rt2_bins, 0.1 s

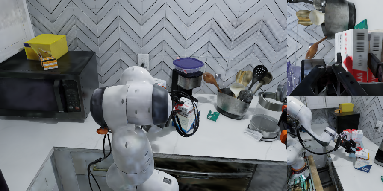R 487 -236 169, 44 -86 -26, -20 19 -96, 47. Camera -502 21 835, 86 -5 -51, -5 -100 1

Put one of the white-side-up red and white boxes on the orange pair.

0 127 128 129 128 128 128 236
